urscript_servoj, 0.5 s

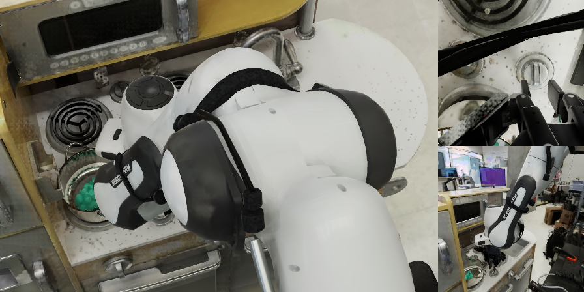R joints 0 56 8 -104 -13 160 -87, 602 107 116, 2 3 -100, -97 -24 -3, 25. Camera 1 151 1290, 50 -13 -86, -26 -97 0
servoj([-0.0001, 0.9703, 0.1455, -1.8211, -0.2307, 2.8006, -1.5098])
rq_move(181)

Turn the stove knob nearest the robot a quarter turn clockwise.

servoj([0.0311, 0.9687, 0.1158, -1.8069, -0.2296, 2.7648, -1.5030])
rq_move(180)
